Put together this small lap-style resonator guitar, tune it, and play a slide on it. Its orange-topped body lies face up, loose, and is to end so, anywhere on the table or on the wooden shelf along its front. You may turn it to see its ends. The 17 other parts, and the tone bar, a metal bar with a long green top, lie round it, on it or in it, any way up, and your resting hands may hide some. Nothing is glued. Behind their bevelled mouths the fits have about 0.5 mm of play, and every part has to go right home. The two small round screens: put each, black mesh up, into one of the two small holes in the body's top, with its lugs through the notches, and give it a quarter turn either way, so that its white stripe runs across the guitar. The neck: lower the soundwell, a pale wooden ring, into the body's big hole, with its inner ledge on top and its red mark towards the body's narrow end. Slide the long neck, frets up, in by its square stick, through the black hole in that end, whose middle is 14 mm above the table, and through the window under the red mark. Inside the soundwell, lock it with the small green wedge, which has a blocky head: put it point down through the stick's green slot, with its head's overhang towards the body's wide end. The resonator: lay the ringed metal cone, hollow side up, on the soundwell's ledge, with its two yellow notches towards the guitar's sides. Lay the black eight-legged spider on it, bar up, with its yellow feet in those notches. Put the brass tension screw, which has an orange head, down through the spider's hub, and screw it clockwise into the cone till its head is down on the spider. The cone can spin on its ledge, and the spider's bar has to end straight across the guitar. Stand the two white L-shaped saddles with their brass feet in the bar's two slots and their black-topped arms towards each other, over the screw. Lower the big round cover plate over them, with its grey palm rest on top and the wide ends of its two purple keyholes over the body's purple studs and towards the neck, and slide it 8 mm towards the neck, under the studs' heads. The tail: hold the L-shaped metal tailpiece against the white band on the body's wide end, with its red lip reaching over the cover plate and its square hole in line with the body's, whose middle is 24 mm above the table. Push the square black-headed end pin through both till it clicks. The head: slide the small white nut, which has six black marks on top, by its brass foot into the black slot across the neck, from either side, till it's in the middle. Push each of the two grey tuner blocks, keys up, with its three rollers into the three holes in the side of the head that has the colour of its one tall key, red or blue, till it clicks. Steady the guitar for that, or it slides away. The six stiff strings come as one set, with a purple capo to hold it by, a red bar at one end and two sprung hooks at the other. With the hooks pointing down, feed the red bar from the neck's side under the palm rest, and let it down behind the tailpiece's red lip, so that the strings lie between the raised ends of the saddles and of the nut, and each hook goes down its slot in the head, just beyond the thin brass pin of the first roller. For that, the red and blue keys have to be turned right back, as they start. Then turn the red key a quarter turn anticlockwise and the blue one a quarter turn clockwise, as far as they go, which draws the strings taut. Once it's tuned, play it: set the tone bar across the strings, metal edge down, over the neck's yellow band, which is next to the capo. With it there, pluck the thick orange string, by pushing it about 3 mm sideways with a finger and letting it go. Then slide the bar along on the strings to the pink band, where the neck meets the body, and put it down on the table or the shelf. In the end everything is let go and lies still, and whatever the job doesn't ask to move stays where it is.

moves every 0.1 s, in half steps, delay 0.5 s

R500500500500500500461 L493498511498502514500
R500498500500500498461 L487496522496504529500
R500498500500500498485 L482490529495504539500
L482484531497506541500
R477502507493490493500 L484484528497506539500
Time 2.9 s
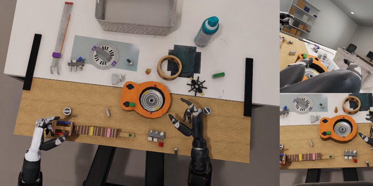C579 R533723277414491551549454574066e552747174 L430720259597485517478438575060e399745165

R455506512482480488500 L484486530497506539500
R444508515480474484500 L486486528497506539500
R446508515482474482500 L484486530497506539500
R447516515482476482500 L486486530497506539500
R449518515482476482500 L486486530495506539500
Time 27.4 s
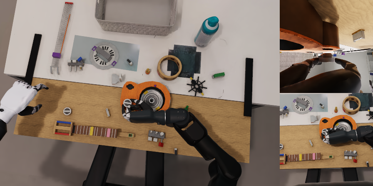C579 R488743285449549570419499442033e569711225 L414717285553585499545474585060e363710204

R497514496498498500490
R497510496
R500506498
R500502500
hold
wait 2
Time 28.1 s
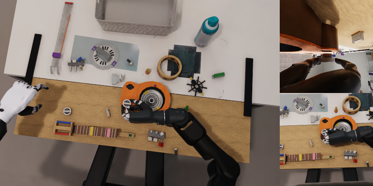C579 R487744285448549570419499441033e568711225 L414717285553585499545474585060e363710204

R500504500
R500506500
R500508498
R502510498
R502512498
R502512498500500498490
R500512498e501494504
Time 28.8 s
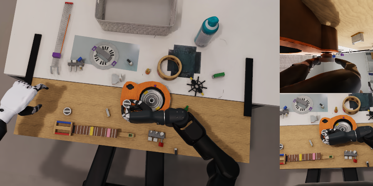C579 R487744285448549570419498441033e568711225 L414717285553585499545474585060e363710204

R500514498e499494504
R502510500
R502506500
R502506500
R502506498
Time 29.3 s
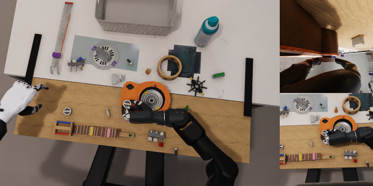C579 R487746285448549570419499441033e568712225 L414717285553585499545474585060e363710204

R502506498
R502506500
R502506498
R502506498
R502504498
R502504498
R500504498
R500504498
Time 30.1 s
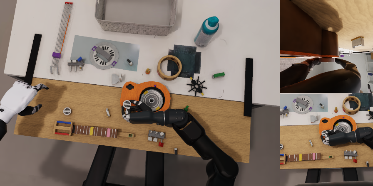C579 R487747285448549570420499440033e567711226 L414717285553585499545474585060e363710204

R500504498
hold
hold
hold
R500504500500500498514
R500502500500500498509
R500502498500500500508
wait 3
R500502500
R498500502
hold
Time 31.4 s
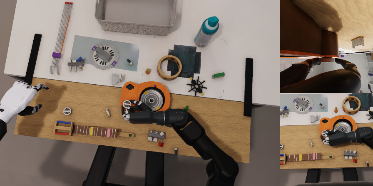C579 R487747285448549570420499441033e568711226 L414717285553585499545474585060e363710204

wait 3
R498500502502500502465
R498498502502500502465
R498498502500514502472
R498500502500526500472
R500500498500532502472
R501500496500534502490
R501500496498534502490
R503500496498534502490
R504500497500520502490
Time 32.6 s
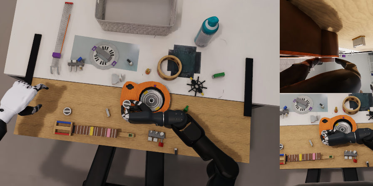C579 R487747285452549573416499445033e568712225 L414717285553585499545474585060e363710204

R504500499500506502490
R504500501
R504500501
R504500501
R504500501
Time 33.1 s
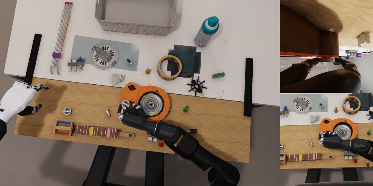C579 R486747285473549583405500469033e570717219 L414717285553585499545474585060e363710204

R504500501
hold
R503500504500488502490
R503500504500476500490
R503500508500470498490
R503500508500470498490
R501500510500470498490
R501502510502470498490
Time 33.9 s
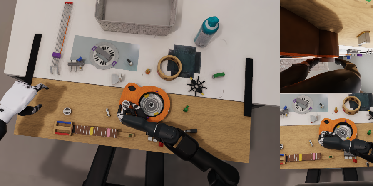C579 R486747285472548583405499469033e570717219 L414717285553585499545474585060e363710204

R499500510502484498490
R498500512
R497500510
R497500508
R499500508
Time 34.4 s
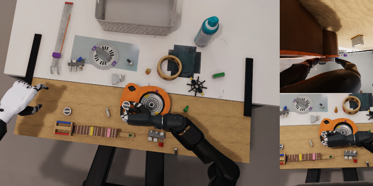C579 R487747284451548572417497445033e569713223 L414717285553585499545474585060e363710204

R499500506
R499500506
R499500508
R497500506502502498514
R499500506502502498508
R499500508502502498507
R499500508
R497500506
R499500506
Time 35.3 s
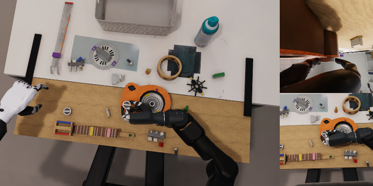C579 R487747284447549570420498441033e568712225 L414717285553585499545474585060e363710204

R497500504502510498500
R494500503502520498500
R492500499502524500500
R491500495500524500500
R493500495500514500500
R493500495
R494500497
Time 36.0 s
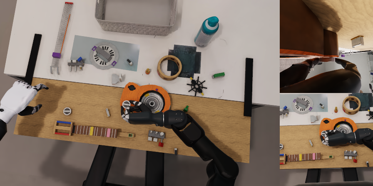C579 R487747285451549572417498444033e568712225 L414717285553585499545474585060e363710204

R494500497
R496500497
R496500497
R496500499
R496502499
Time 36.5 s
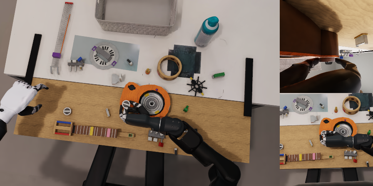C579 R486747285461549578410498456033e570715222 L414717285553585499545474585060e363710204

R498500500500494500466
R500498502500490500466
R498500500500508500472
R494500499500530500472
R493500495500536500472
R495500493500532500490
R495500495500528502490
R495500495500528502490
R495502495498516502490
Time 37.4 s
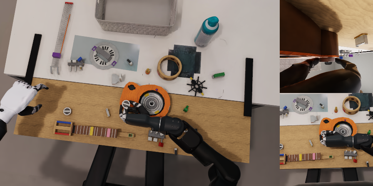C579 R486747285463549579409499459033e570715221 L414717285553585499545474585060e363710204

R495502495
R496500499
hold
hold
hold
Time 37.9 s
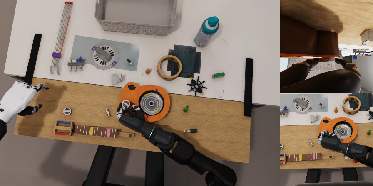C579 R486747285486548587401500484033e569721217 L414717285553585499545474585060e363710204

hold
hold
R498500498500514500490
R498500498500528500490
R496500497500536502490
R496500497500536502490
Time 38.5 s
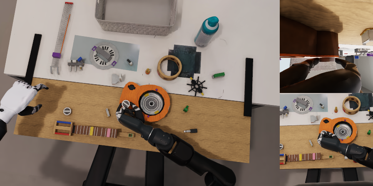C579 R486747285487548587401499486033e568722216 L414717285553585499545474585060e363710204

R494500497498536502490e460520503
R496500499498536502490e457514508
R494500499500536502490
R494500499500536502490
R494500499498536502490
R494500499498536502490e439510510
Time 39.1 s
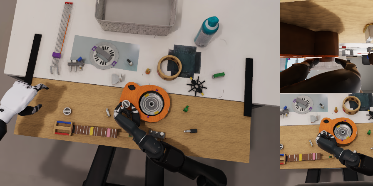C579 R486747285509548587401499511033e562728214 L414717285553585499545474585060e363710204

R496500499498538502490e437506512
R494500501500536502490
R494500503500538502490
R496502501501538504490
R498502502499540504490
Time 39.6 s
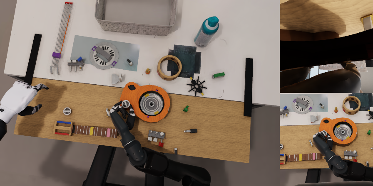C579 R486747285536549580409500541033e549732214 L414717285553585499545474585060e363710204

R498502502499540504490
R498502502499540504490
R496502503499538504490
R498502502499540504490
R498502502499540504490e419484495
